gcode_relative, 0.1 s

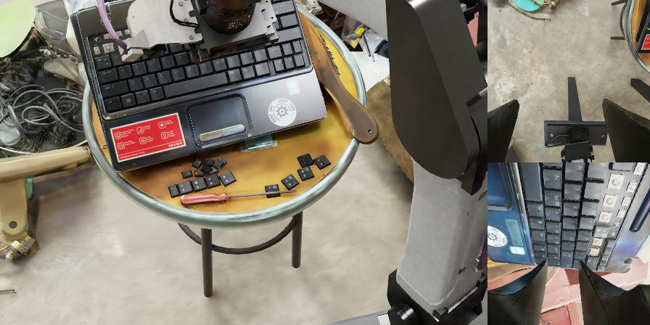R 385 -125 127, 34 1 -94, 94 10 34, 31. L 277 280 317, 47 2 -88, 3 -100 0, 87. Camera -120 4 713, 48 -12 -87, -23 -97 0

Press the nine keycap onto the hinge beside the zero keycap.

T1 G91 G1 X-13.0 Y-1.0 Z-5.0 A-0.3 B1.3 C1.3 S31.4
